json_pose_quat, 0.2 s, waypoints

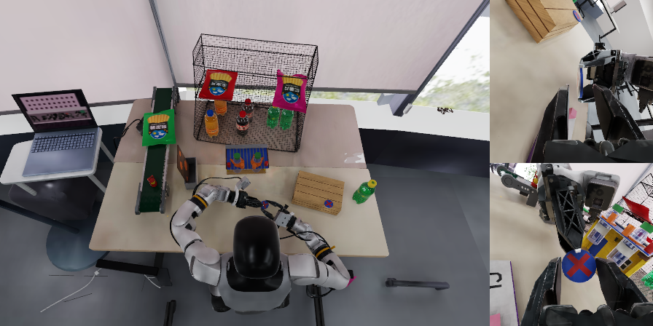R 265 -59 109, 59 80 -9, 72 -47 51, 34. L 272 -37 112, -11 -94 -31, -64 -17 75, 24. Camera -146 44 1126, 51 -2 -86, -1 -100 2
{"right": {"position": [0.265, -0.059, 0.109], "rotation": [0.135, -0.548, -0.495, -0.661], "gripper": 0.034}, "left": {"position": [0.272, -0.037, 0.112], "rotation": [0.565, 0.749, -0.308, 0.157], "gripper": 0.024}}

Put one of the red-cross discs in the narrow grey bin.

{"right": {"rotation": [0.134, -0.548, -0.495, -0.661], "gripper": 0.000}, "left": {"position": [0.272, -0.041, 0.109], "rotation": [0.567, 0.750, -0.304, 0.156]}}
